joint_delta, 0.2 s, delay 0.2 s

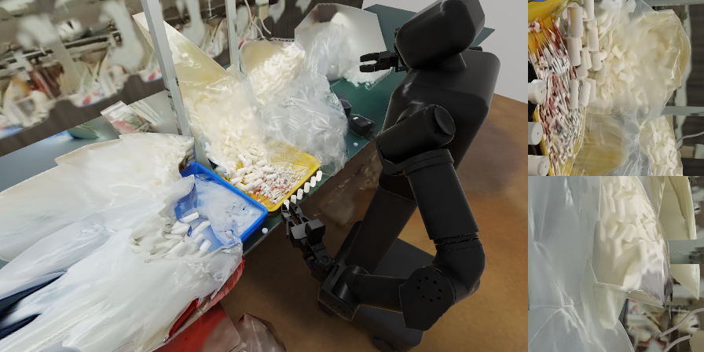R joints 8 -11 -57 -138 -2 54 76, 370 -449 219, 90 34 -27, 35 -94 0, 94. L joints 51 38 4 -97 35 -47 -30, 258 302 28, 85 -53 -1, -53 -85 0, 12. Camera -10 805 765, 41 -56 -72, -81 -59 0

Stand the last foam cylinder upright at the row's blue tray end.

L469488482537503487478519
